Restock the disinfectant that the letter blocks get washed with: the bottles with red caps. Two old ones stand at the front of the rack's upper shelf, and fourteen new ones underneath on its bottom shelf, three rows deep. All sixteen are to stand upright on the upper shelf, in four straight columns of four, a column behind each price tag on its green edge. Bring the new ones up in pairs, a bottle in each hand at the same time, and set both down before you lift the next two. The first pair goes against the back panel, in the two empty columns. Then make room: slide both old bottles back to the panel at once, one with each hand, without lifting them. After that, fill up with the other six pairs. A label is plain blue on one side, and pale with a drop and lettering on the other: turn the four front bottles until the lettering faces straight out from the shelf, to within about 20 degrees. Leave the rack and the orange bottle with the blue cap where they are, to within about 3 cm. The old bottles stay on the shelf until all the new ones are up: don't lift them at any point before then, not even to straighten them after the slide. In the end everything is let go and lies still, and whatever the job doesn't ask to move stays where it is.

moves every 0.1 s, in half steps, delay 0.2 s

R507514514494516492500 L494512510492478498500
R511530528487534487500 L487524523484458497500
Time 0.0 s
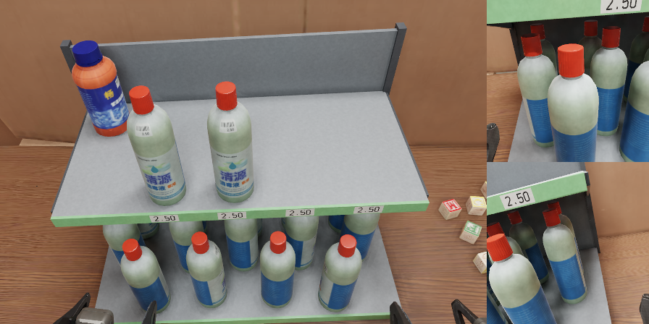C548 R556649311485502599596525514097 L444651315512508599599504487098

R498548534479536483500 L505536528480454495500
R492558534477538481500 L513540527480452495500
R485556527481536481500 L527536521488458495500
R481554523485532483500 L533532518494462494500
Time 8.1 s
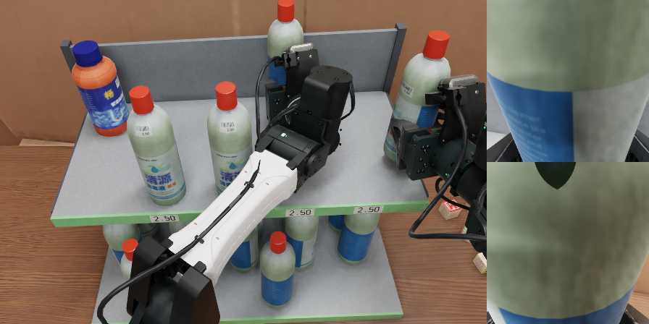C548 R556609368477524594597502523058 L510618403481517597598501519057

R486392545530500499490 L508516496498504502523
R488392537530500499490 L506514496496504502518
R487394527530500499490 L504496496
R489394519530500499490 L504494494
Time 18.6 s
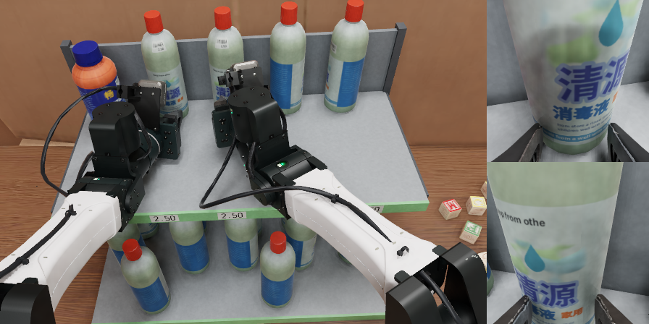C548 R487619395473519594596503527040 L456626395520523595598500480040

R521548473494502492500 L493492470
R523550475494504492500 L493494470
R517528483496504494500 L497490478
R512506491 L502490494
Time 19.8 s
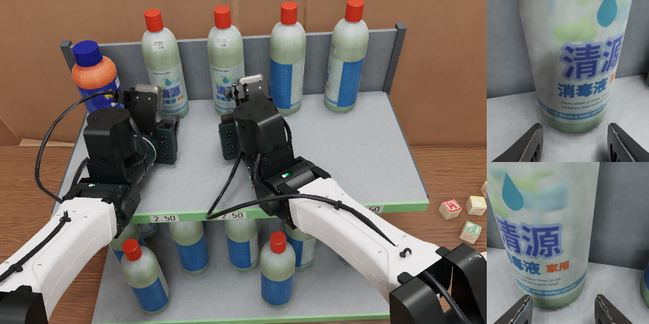C548 R490625392475523594597501526040 L455626391520523595598500479040

L500496500
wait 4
R509500474 L495498478
R520498447502502500500 L490498454
R530488413502508500500 L482492421500494500500
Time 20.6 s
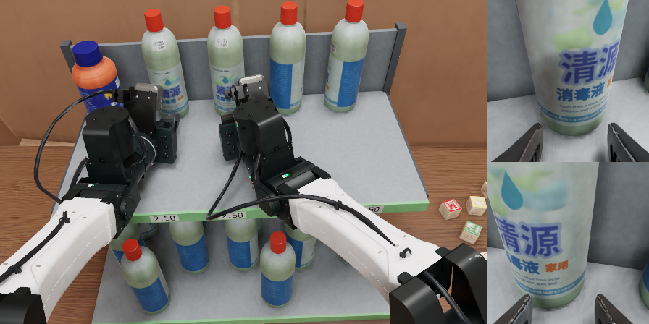C548 R492626390475523594597500525040 L455625389520523595598501479040

R535480388500510500500 L477486401500490500500
R528478369502512500505 L475486385500484500504
R530478360502514504505 L472490379498478500500
R532490360504518504507 L474502375496474498506
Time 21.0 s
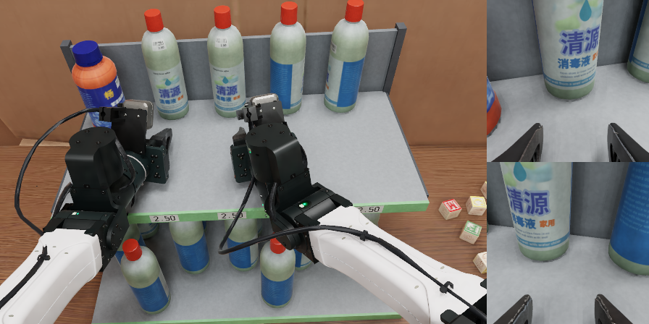C548 R497623373478522595597498523042 L453621374519521596598501481042

R534500360504520504500 L476508373496470498500
R530520364504520504506 L480518371498470496505
R530534366504520504500 L476524373498466498500
R525564387502516502507 L477544385498466498505
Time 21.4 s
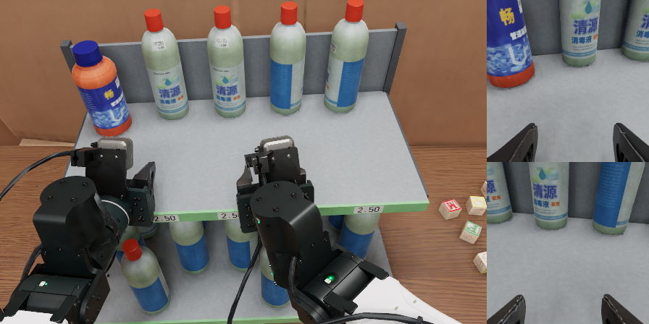C548 R501620347482518597598499518051 L450619350508520598600502491049

R522588407502514502505 L475556399500466498500
R517622435498510500511 L476584423498470498509
R514648451496506498509 L477606441494472498508
R513662471494502496512 L482620461492474498513
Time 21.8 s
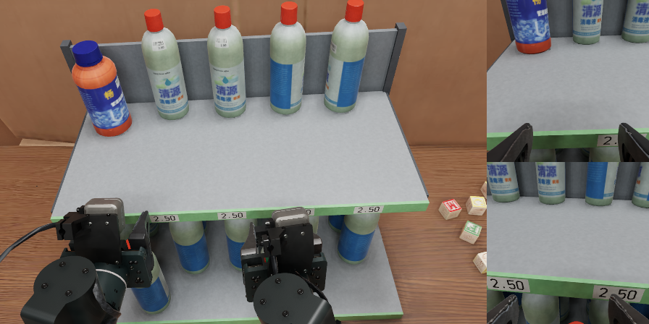C548 R503631329485514598599501515061 L449625330498516599600501501057

R507680482490500490508 L487622473494478498510
R508686490485498487511 L487622481494480498513
R508680492485498487507 L485624483490482500509
R508656496485498487513 L489608486488486501515
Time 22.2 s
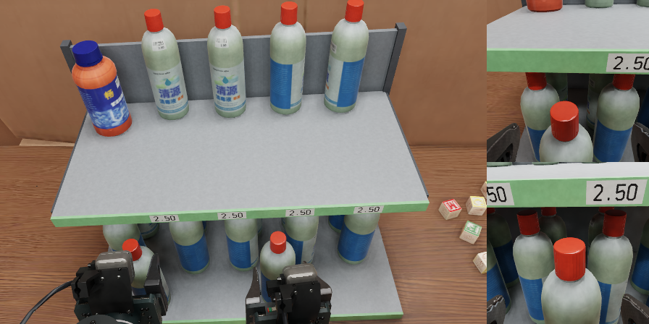C548 R506654325485513598599504515077 L448643325492516598600500509075

R510638496485498487510 L493600488486490503511
R506592498490498490500 L496568492488494503505
R502560496490498492500 L496542494490494502500
R500536498492498494500 L496522496494496502500
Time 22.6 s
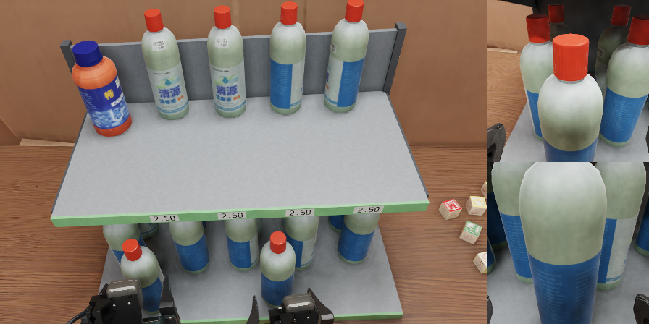C548 R507673324485516598599501515089 L448657323488518598599500512089

R498530500494498496500 L498516496496496500500
R498530500494498496500 L498518496494496502500
R498530498494498496500 L498518498494496502500
R498522500494498496500 L498514498496496502500
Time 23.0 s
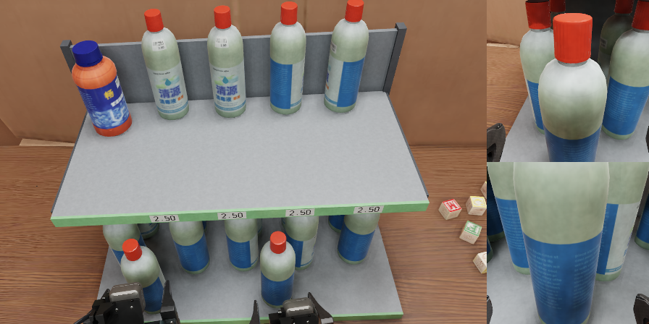C548 R507675324485518597599500515089 L448658323487519597599500513089

R498512500 L498508498
R498508500 L498504498
R500504502
hold
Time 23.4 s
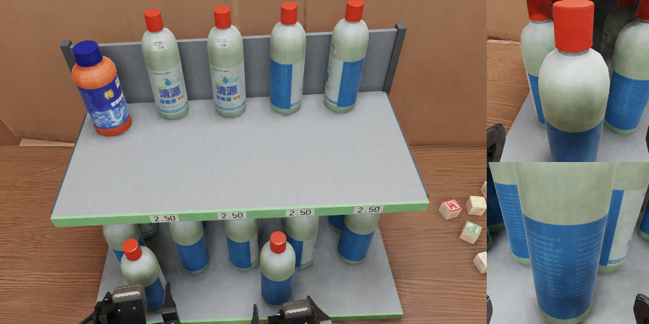C548 R507677324484519597599500516089 L447659323486520597599501514089

hold
hold
hold
hold
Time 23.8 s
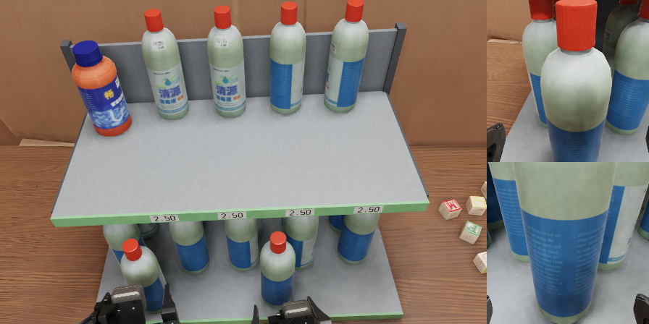C548 R507677324485520597599499516089 L447659323485520597599501515089

R493502514500498500500 L504512510498504500500
R487504527500494500500 L507524520498506500500
R484502543 L505536532494508502500
R480496549 L500542538492506504500
R480492545504496502500 L498546538492506504500
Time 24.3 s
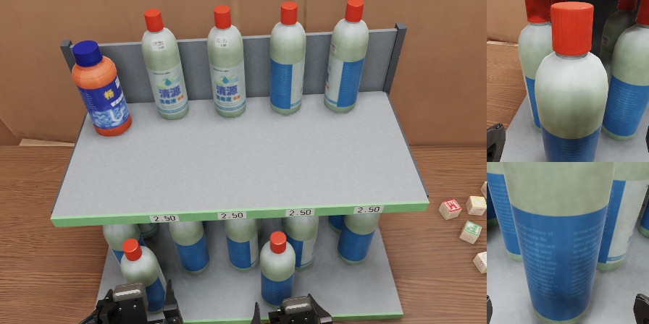C548 R507679327485522596599499516089 L448661326486519597599499515089

R482492535 L500550538494506504500
R485492531504498500492 L496538538494504506492
R489490533504500500492 L492526540492502506492
R491490524 L496500534
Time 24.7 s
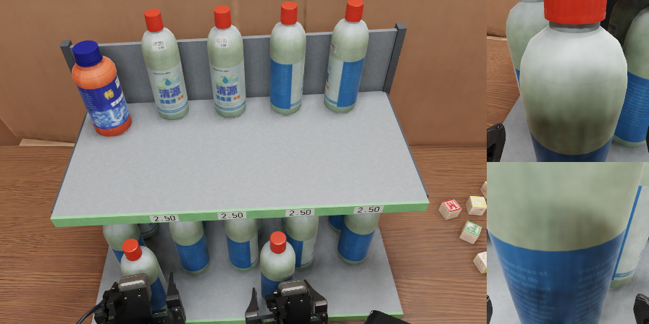C548 R506679334485521597599500516084 L446670332485522596599501516084

R493494512 L503484530504504500500
R492496504 L507486518504506500500
R492496502 L505486516
R492496504 L505488516
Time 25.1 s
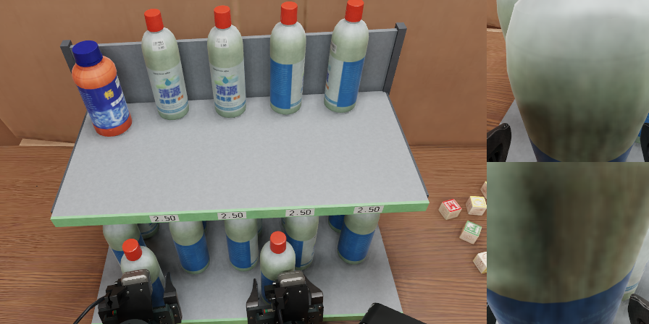C548 R506679336485521597599500515082 L445671334485523596599501516082

R494496504 L503488516
R494498502 L505490512
L502494508
L502496504
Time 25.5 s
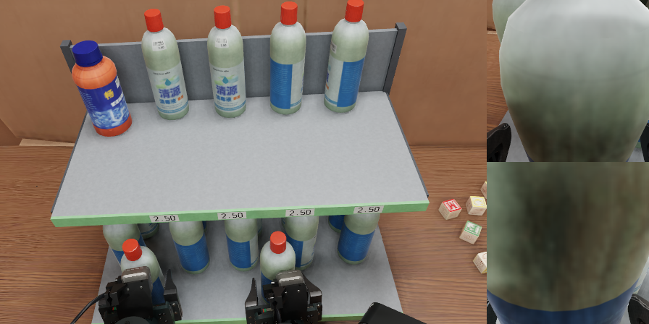C548 R505678337485520597599500516082 L446669335486522597599501514082

hold
hold
hold
hold
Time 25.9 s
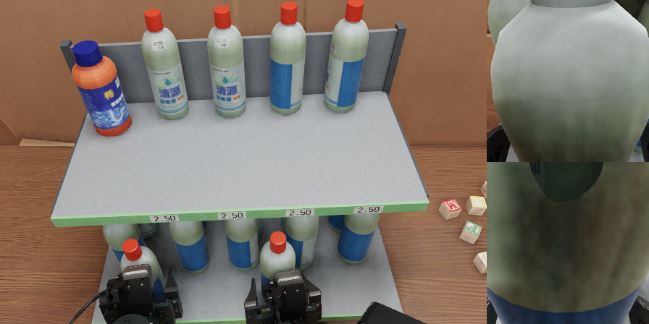C548 R505678337485520597599499516082 L446669335487521597599501514082

R500498500500500502460 L500500500500500500460
R500498500500500502460 L500500500500498500460
R498498500500500502460 L500500500500500500460
R498498498500498502460 L500500500500500500460
R498498500500498502460 L500500500500500500460
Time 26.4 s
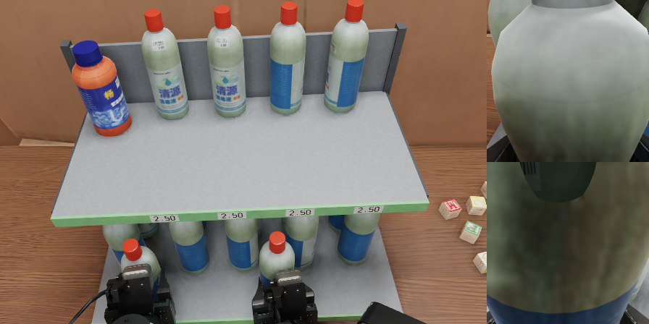C548 R505678337485520597599499515057 L446669336487521597599501514058

R498498500500498502460 L500500500500500500460
R498466504506502508490 L498466504508496498490
R500434508513506513490 L496432510516494495490
R504408490511508514490 L500414492518494495490
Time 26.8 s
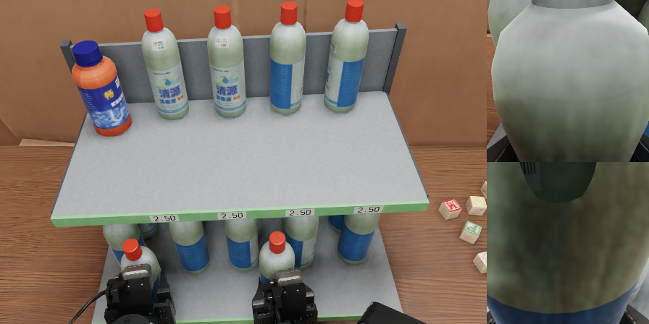C548 R505678337485520597599499515057 L446669336486522597599501514058

R507384474511508514490 L505396478522496493490
R514354459515510519490 L507374470526496491490
R520344451519512521490 L508364466528498489490
R528338451517512519490 L511344467527500487490
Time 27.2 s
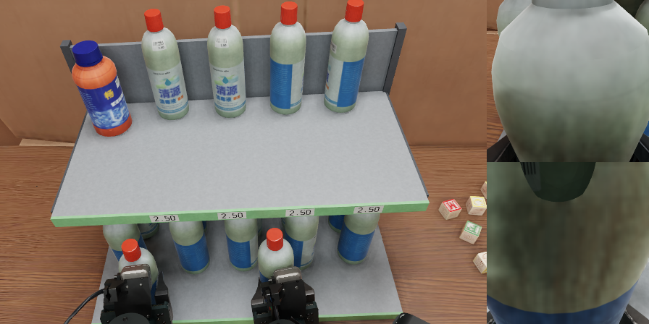C548 R504670333484523596598497517057 L446664330487526596599505512058

R534334454515512517490 L513322469529502485490
R536318462515510517490 L515294473529506483490
R531294473517510523490 L515278473529508483490
R522272489521508527490 L515272481529510483490
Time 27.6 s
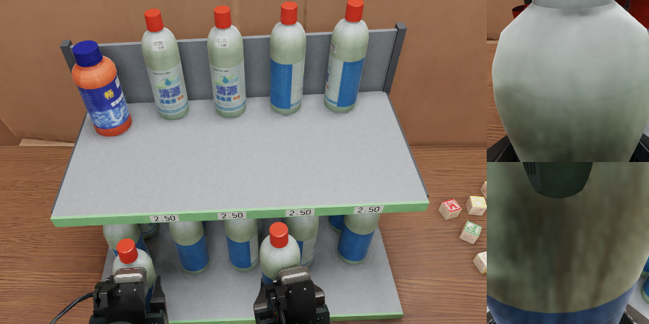C548 R508654324484526595598494518057 L449649323492527596600507506058

R520264499523506529490 L517276487527514483490
R523276513521504527490 L522284501523518485490
R525290523519500521490 L527294515520520489490
R526312549517498517490 L526314541518520491490
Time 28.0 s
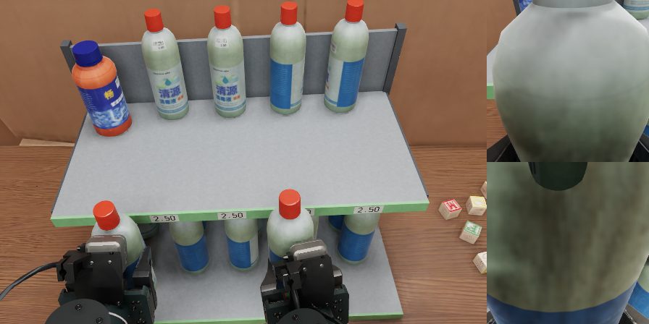C548 R509626323482523595598497519057 L452615322501521598600502499058

R525326563519498517490 L523338559516518495490
R518360591519498513490 L522378589516518497490
R511396612516496507490 L523400609516518497490
R508428630514496505490 L522424627518516497490
